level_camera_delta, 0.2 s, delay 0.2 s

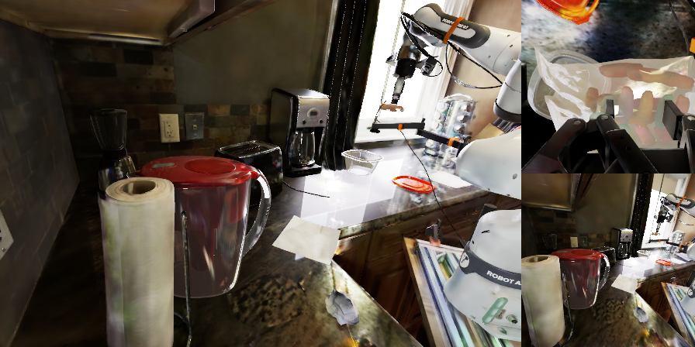R 550 95 1060, -17 96 -21, -47 -27 -84, 48. Camera 425, 2 37 93, 100 -5 0

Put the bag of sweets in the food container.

R467622552502545500460
